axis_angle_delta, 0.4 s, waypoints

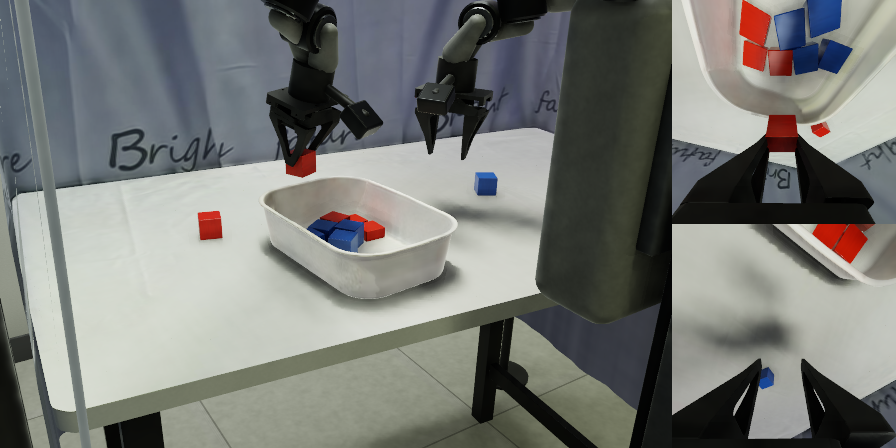R 374 -99 101, 1 5 -100, 84 55 4, 48. L 423 130 115, 23 8 -97, -39 92 -1, 29. Camera -378 548 390, 79 -47 -39, -51 -86 0

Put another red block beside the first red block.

right position: -0.7 5.5 0.2; rotation: 0.35 0.17 -0.92 7.9; gripper: 5.0
left position: 7.7 8.6 -2.9; rotation: 0.02 0.02 1.00 34.5; gripper: 1.8
